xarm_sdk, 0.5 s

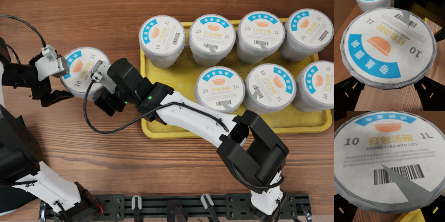R 335 195 138, 39 68 -62, 86 -51 -1, 93. L 346 303 159, 21 -62 -75, -96 -28 -3, 94. Camera 19 16 897, 30 1 -95, -1 -100 -1
right.set_servo_cartesian([334.7, 195.1, 138.4, -179.4, -51.4, 59.0])
right.set_gripper_position(846)
left.set_servo_cartesian([346.4, 302.8, 159.1, -178.0, -41.0, -74.8])
left.set_gripper_position(850)

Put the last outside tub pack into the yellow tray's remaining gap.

right.set_servo_cartesian([309.8, 128.0, 161.1, -177.6, -52.9, 46.7])
right.set_gripper_position(848)
left.set_servo_cartesian([340.4, 215.2, 166.3, -177.4, -43.7, -87.4])
left.set_gripper_position(848)
